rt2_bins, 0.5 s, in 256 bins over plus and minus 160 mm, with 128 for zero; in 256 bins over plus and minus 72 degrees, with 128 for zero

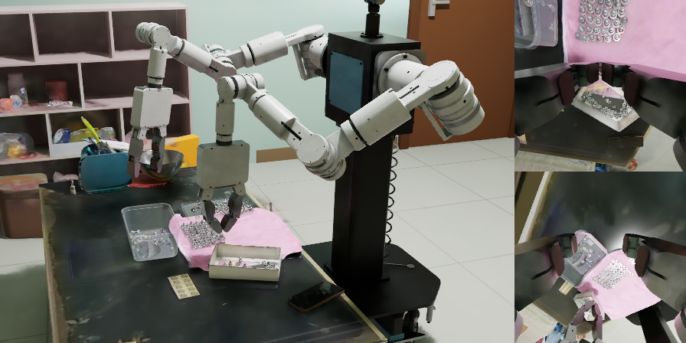R 692 -240 195, 18 5 -98, -77 -62 -17, 101. L 516 51 77, 6 -3 -100, -99 -12 -5, 15. Camera 986 1676 887, -32 -88 -34, -94 34 0

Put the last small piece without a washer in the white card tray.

0 128 128 128 128 128 128 0 76 212 116 130 130 128 219
